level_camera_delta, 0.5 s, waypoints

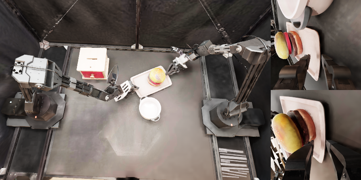R 208 850 444, -72 61 -33, 55 79 26, 21. L 13 849 339, 66 61 44, -55 79 -26, 24. Camera 871, 2 93 37, 100 -2 0

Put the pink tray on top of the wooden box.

R499504498500501499479 L505504501500500500476
